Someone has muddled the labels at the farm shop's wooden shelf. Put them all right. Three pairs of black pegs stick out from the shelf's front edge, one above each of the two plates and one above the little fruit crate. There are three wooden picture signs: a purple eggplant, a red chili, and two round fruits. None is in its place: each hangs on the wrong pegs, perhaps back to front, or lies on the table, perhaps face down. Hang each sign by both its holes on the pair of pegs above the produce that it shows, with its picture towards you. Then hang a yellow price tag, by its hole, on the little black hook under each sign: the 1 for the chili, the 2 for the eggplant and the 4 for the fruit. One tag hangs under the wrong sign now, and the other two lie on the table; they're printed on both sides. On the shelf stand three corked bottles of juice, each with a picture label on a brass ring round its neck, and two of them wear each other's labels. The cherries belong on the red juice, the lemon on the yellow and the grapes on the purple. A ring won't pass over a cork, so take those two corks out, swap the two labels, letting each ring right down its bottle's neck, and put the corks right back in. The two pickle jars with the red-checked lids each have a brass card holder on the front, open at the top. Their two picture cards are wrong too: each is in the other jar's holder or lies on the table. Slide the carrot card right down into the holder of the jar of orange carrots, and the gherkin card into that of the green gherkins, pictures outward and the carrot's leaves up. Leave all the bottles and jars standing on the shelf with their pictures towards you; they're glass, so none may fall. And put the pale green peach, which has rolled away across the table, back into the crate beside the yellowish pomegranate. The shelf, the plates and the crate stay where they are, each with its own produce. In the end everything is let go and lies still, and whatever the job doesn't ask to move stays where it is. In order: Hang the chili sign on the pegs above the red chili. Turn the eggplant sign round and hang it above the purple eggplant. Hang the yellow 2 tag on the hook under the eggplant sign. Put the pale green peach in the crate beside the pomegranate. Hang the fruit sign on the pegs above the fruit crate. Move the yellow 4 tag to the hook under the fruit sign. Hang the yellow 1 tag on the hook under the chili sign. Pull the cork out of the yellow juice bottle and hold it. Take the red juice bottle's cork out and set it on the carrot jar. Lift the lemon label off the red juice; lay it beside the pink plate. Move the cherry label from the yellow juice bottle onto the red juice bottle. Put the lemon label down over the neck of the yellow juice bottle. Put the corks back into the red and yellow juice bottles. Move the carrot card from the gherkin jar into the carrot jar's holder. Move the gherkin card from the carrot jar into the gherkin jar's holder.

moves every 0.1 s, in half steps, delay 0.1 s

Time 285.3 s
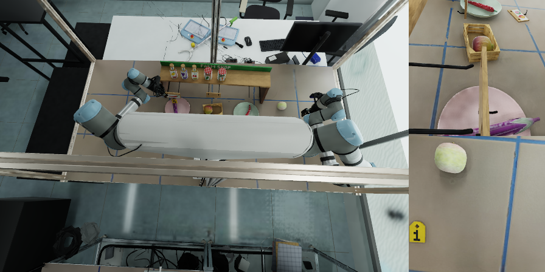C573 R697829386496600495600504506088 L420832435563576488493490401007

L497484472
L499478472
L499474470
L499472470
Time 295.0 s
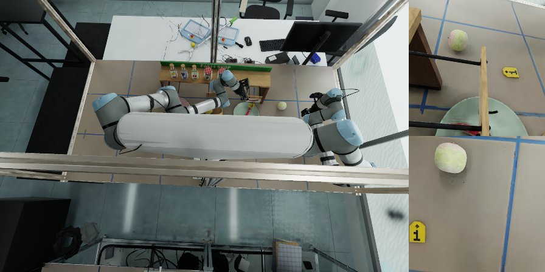C573 R697829386496600495600504506088 L585834426563575480495478402007

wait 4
L500504502502500500493
L500506506504502500493
L500506510506502500493
L501508512508502500493
L503506516510500500493
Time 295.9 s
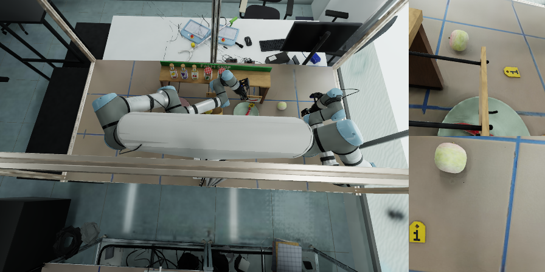C573 R697829386496600495600504506088 L584835427562576481495480402007

L505504518512500497493
L505504518512500497493
L505504518512500497493
L503504512510500500493
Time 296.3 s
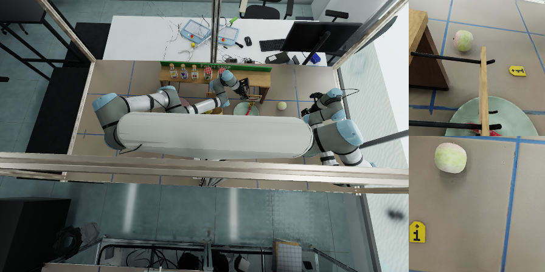C573 R697829386496600495600504506088 L585835430563576485495485401007

L502506510510500500493
L502506510510500500493
L500508510508500500493
L500508506506500500493
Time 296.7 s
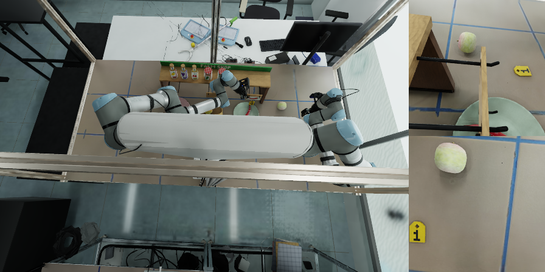C573 R697829386496600495600504506088 L585835431563576488495489401007

L500506502
L500506500502500500523
L498504498502500500523
L498504498500500500523
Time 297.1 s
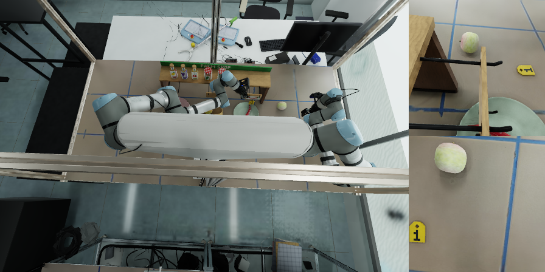C573 R697829386496600495600504506088 L585835432564577490495491401007

L498504498500500500523
L494498498500500500516
L490492500
L486486501
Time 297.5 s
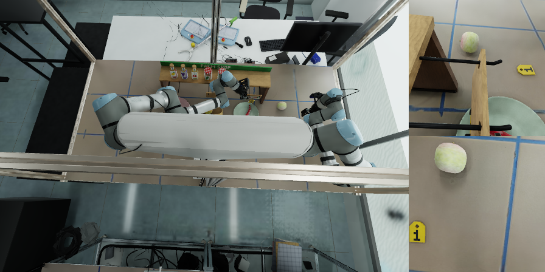C573 R697829386496600495600504506088 L585835432564576490495491401030

L482480503
L484482505
L488486507
L492490506
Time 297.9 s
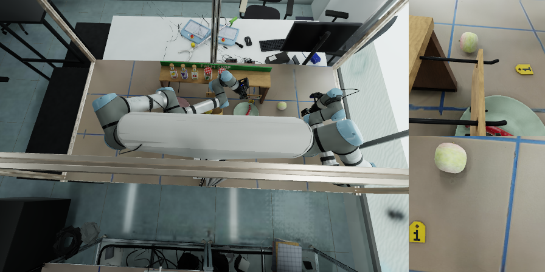C573 R697829386496600495600504506088 L583834431564576490495491401030

L496494504
L496494504
L498496504
L498496504
